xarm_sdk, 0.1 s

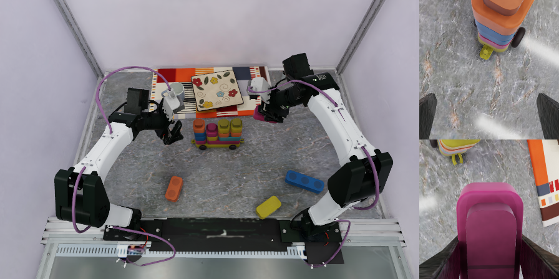R 344 -157 225, 27 56 -79, 96 -19 19, 41. L 326 155 157, 38 -70 -61, -87 -48 1, 75. Camera -167 8 951, 49 3 -87, 1 -100 -3
right.set_servo_cartesian([343.6, -157.2, 224.9, 166.3, -35.9, 86.9])
right.set_gripper_position(409)
left.set_servo_cartesian([325.6, 154.7, 157.3, 179.0, -52.3, -60.3])
left.set_gripper_position(737)

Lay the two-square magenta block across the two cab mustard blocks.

right.set_servo_cartesian([350.6, -80.8, 230.6, 169.3, -34.4, 91.4])
right.set_gripper_position(236)
left.set_servo_cartesian([330.5, 161.6, 158.4, 180.2, -54.5, -60.1])
left.set_gripper_position(734)
